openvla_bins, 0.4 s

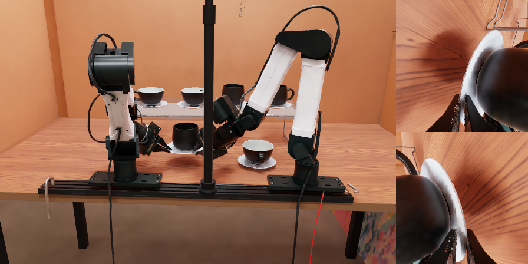R 0 62 1043, -59 39 71, 43 89 -13, 8. L -101 56 1058, 71 44 54, 53 -85 -1, 7. Camera 443, 0 -95 -31

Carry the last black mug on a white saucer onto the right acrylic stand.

160 102 112 126 128 126 0 159 101 114 127 128 128 0
